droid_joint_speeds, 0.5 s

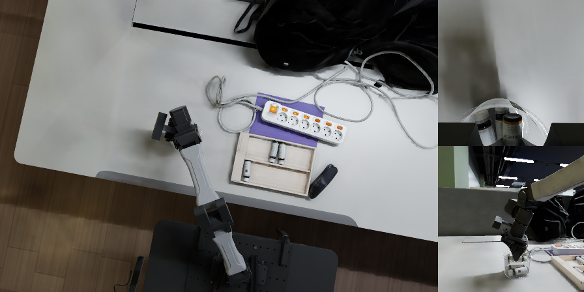R joints 30 140 121 -53 -13 -51, 450 267 58, 15 34 -93, 99 -13 11, 20. Camera 326 114 1508, 7 2 -100, 18 -98 -1

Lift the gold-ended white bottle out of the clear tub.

[0.29, -0.58, -0.61, 0.06, -0.10, -0.20, 0.89]
